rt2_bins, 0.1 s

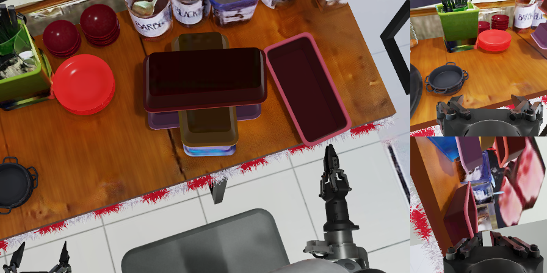R 309 -354 84, 96 -26 -3, -2 -18 98, 18. L 296 319 129, 78 -24 -58, -29 -96 0, 89. Camera 134 9 1248, 24 -8 -97, -31 -95 0

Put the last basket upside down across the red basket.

0 126 130 120 122 131 122 203 128 128 128 128 128 128 0
